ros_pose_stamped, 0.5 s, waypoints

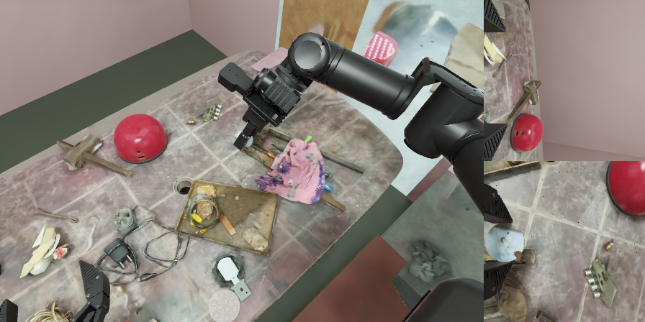R 581 -274 87, 32 6 -94, 26 -97 2, 51. L 481 235 235, 95 -15 -27, -15 -99 1, 108. Camera 181 73 752, 43 -36 -83, -64 -77 0
right_pose: {position: {x: 0.5814, y: -0.2738, z: 0.0874}, orientation: {x: -0.977, y: -0.130, z: -0.167, w: 0.010}}
right_gripper: {position: 0.0510}
left_pose: {position: {x: 0.4810, y: 0.2345, z: 0.2351}, orientation: {x: 0.794, y: -0.056, z: 0.604, w: 0.050}}
left_gripper: {position: 0.1078}

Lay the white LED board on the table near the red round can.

right_pose: {position: {x: 0.6763, y: -0.1583, z: 0.0757}, orientation: {x: -0.971, y: -0.087, z: -0.221, w: 0.013}}
right_gripper: {position: 0.0281}
